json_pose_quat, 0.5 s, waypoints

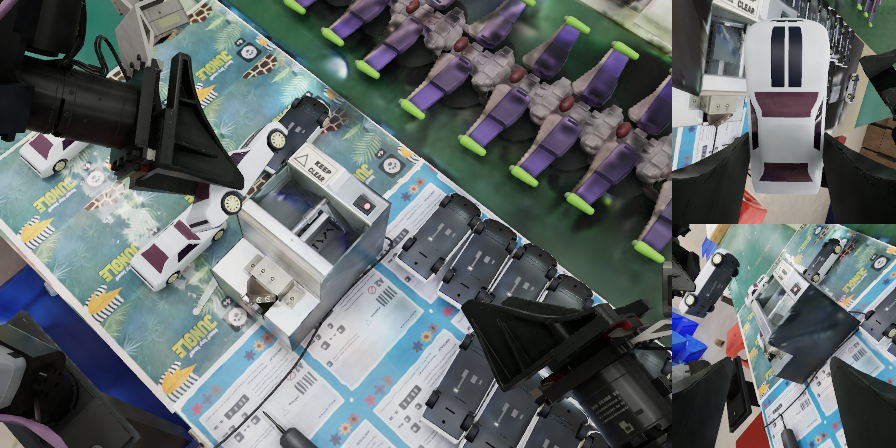R 357 -10 232, 33 94 -13, 62 -31 -72, 74. L 274 257 247, 61 -55 -57, 22 -57 79, 52. Camera 150 -3 758, 29 27 -92, 68 -74 0
{"right": {"position": [0.357, -0.010, 0.232], "rotation": [0.565, -0.734, -0.156, -0.342], "gripper": 0.074}, "left": {"position": [0.274, 0.257, 0.247], "rotation": [0.394, 0.851, 0.244, 0.247], "gripper": 0.052}}

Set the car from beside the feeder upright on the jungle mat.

{"right": {"position": [0.352, -0.009, 0.232], "rotation": [0.355, -0.554, -0.464, -0.593], "gripper": 0.057}, "left": {"position": [0.239, 0.377, 0.226], "rotation": [0.165, 0.946, 0.082, 0.268], "gripper": 0.036}}
